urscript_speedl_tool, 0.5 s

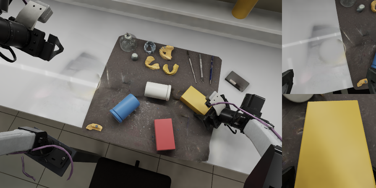R 262 743 225, -56 65 51, 68 1 73, 90. L -278 450 335, 21 88 43, 89 1 -45, 90. Camera 761, 0 93 36, 100 0 0

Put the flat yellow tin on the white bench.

speedl(in_tool([-0.003, -0.001, 0.004, 0.00, 0.00, 0.00]), a=5) # right
rq_move(89) # right
speedl(in_tool([0.000, 0.000, 0.000, 0.00, 0.00, 0.00]), a=5) # left
rq_move(0) # left
